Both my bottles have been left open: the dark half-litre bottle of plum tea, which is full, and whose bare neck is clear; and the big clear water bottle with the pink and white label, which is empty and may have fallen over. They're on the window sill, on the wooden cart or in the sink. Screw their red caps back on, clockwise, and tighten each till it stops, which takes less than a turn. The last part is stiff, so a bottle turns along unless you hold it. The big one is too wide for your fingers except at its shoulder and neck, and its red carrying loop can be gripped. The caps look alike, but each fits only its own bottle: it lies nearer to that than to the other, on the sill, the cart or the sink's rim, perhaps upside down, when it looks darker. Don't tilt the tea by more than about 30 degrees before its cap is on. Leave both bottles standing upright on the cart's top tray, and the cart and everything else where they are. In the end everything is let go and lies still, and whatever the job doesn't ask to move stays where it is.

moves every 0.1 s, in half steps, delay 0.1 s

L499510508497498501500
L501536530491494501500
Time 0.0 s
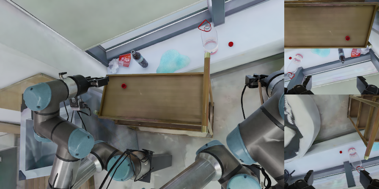C563 R537668305506587548401501512088 L380667321508587548401502513087

L497578560484490503500
L490632594473482504500
L477688619463476504500
L459744630454470504500
L462704601463476504500
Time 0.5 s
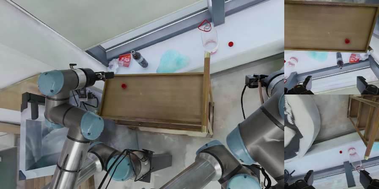C563 R537668305506587548401501512088 L379680331503592540400501506087

L444736593459472503500
L428764577455470502500
L439716556464476501500
L425742540460472499500
L418752519461472497500
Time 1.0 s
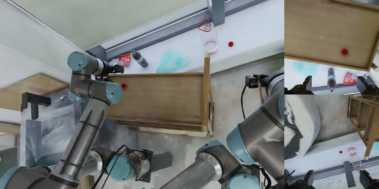C563 R537668305506587548401501512088 L370719346497599517400499490087

L434700509469476498500
L430702494469476498500
L437680485472480497500
L447648482476484496500
L463604484484488497500
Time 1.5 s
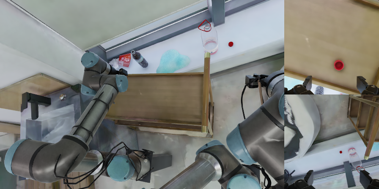C563 R537668305506587548401501512088 L360750347498600500402498478087

L477564488490492499500
L488534492494496498500
L495518496
L497510497
L498506499
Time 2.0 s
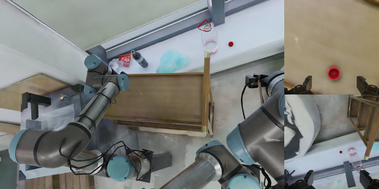C563 R537668305506587548401501512088 L357757345499600495403498475087

hold
hold
hold
hold
hold
L500506500502500501470
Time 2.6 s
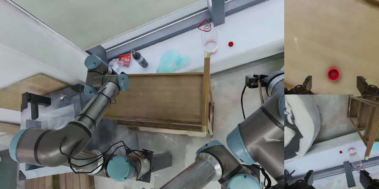C563 R537668305506587548401501512088 L357758345499600495403498475087

L499512502502500501470
L499518502499500502470
L499522502
L500520500499500502483
L500520500
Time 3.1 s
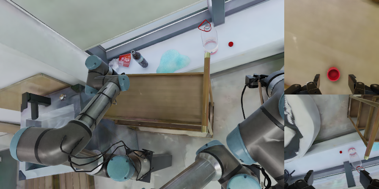C563 R537668305506587548401501512088 L357760346499600495403497475057

L500520500
L500518500
L500518500
L501516498
L501514498
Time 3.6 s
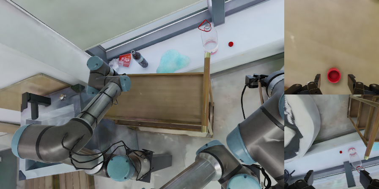C563 R537668305506587548401501512088 L357763346498600496403497475057

L501514498
L501512498
L500512500
L500510500
L500510500
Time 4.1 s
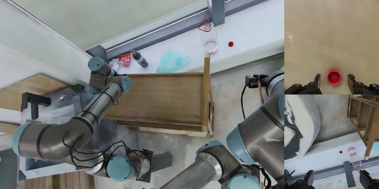C563 R537668305506587548401501512088 L357764346498600496403497475057

L501508498
L499508497
L499508497
L499510497
L501510498
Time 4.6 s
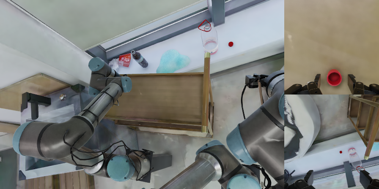C563 R537668305506587548401501512088 L357766346498600496403497475057

L501510498
L500510500
L500508500
L500506500500500500460
L500504500500500500460
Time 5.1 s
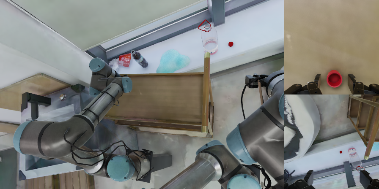C563 R537668305506587548401501512088 L357767346498600496403497475057

L499502497500500500460
hold
L501500498500500500460
L500500500500500500470
L500498500500500500470
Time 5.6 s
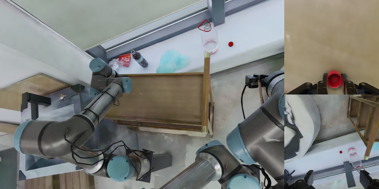C563 R537668305506587548401501512088 L357767345498600496403497475030

L500498500500500500470
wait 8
L501452503
L503406505
L518370502502504494490
L534348499506506489490
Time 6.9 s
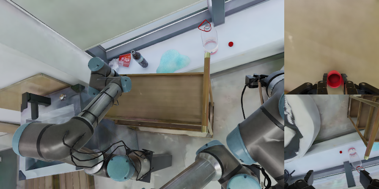C563 R537668305506587548401501512088 L357761346498600496403497475030

L569352489511512479490
L599360482516518470490
L625370474523524461490
L643378470527528456490
L615412473522522465490
